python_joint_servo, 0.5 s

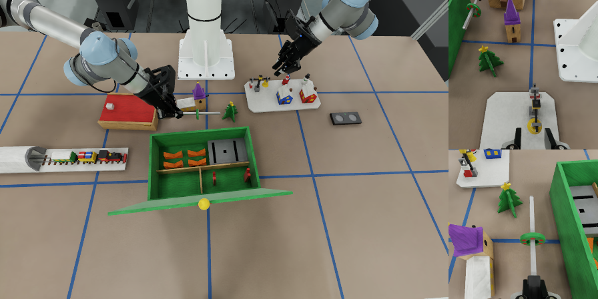R joints 31 -68 100 -51 118 -10, 379 -108 101, 0 47 -88, 100 -1 0, 17. L joints -15 -75 -123 -147 -102 1, 204 278 136, 2 -50 -87, -100 -5 0, 32. Camera 804 7 707, -41 7 -91, 6 100 5
right.servo_j([0.542, -1.193, 1.746, -0.898, 2.065, -0.167])
right.gripper.move(0.017)
left.servo_j([-0.255, -1.311, -2.149, -2.566, -1.779, 0.022])
left.gripper.move(0.032)

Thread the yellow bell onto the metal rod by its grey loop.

right.gripper.move(0.000)
left.servo_j([-0.239, -1.290, -2.152, -2.586, -1.764, 0.018])
